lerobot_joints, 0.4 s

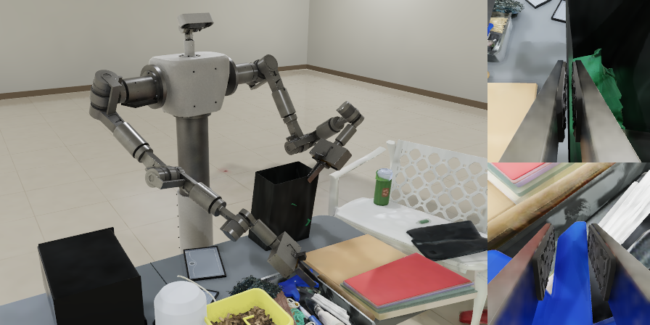R joints 151 -98 -111 -9 50 28 -47, 765 -77 77, 62 40 -68, 55 -83 2, 25. L joints -120 -87 97 -95 -63 115 64, 480 227 285, -16 -73 -67, -98 21 1, 3. Camera 1660 -1196 1020, -70 63 -34, 67 74 0
{"right_j1.pos": 150.8, "right_j2.pos": -97.5, "right_j3.pos": -111.4, "right_j4.pos": -9.0, "right_j5.pos": 49.7, "right_j6.pos": 28.4, "right_j7.pos": -46.5, "right_grip.pos": 27, "left_j1.pos": -120.4, "left_j2.pos": -86.7, "left_j3.pos": 97.0, "left_j4.pos": -94.9, "left_j5.pos": -62.7, "left_j6.pos": 114.9, "left_j7.pos": 64.0, "left_grip.pos": 3}

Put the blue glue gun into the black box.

{"right_j1.pos": 150.2, "right_j2.pos": -97.0, "right_j3.pos": -111.9, "right_j4.pos": -12.4, "right_j5.pos": 46.7, "right_j6.pos": 30.5, "right_j7.pos": -42.5, "right_grip.pos": 0, "left_j1.pos": -120.4, "left_j2.pos": -86.7, "left_j3.pos": 97.0, "left_j4.pos": -94.9, "left_j5.pos": -62.7, "left_j6.pos": 114.9, "left_j7.pos": 64.0, "left_grip.pos": 0}
